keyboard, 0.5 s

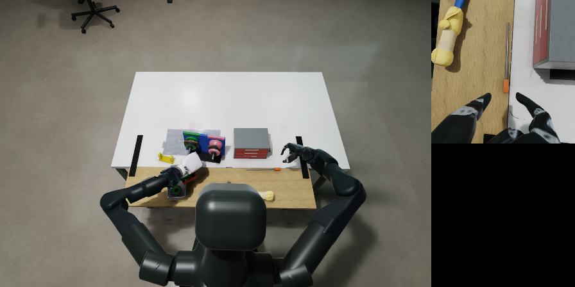R 323 1123 622, -38 92 -9, -4 8 100, 33, tips 8 89 174, 9 141 189, -5 90 119, -23 94 124, -42 95 121. L -126 1142 586, -22 87 45, 87 -3 49, 16, tips -14 113 164, -14 157 172, 1 110 113, 22 112 112, 38 116 113. Camera 1257, -1 85 53, 100 1 0

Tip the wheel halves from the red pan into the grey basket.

R> x3 L> a2 s1 i1 l1 x16
